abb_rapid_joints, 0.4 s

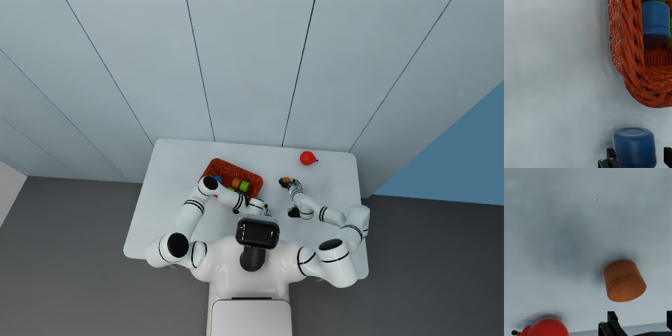R joints 37 92 -155 -81 -7 40 -80, 460 -169 88, 70 12 -70, -5 99 12, 61. L joints -82 -114 -15 -74 -52 55 9, 285 -46 58, 26 -14 -96, 86 -41 29, 61. Camera -123 7 1336, 46 1 -89, 6 -100 2
T_ROB_R: MoveAbsJ [37.4,91.8,-155.0,-80.6,-7.0,39.9,-80.4], vmax, fine, tool0;
T_ROB_R: g_MoveTo 60.8;
T_ROB_L: MoveAbsJ [-81.6,-113.9,-15.2,-73.6,-52.1,55.1,8.7], vmax, fine, tool0;
T_ROB_L: g_MoveTo 60.8;

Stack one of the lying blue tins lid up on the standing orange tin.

T_ROB_R: MoveAbsJ [37.1,87.7,-151.9,-89.6,5.1,45.3,-77.8], vmax, fine, tool0;
T_ROB_R: g_MoveTo 62.0;
T_ROB_L: MoveAbsJ [-86.3,-105.4,-20.4,-83.2,-59.5,61.9,10.3], vmax, fine, tool0;
T_ROB_L: g_MoveTo 62.0;
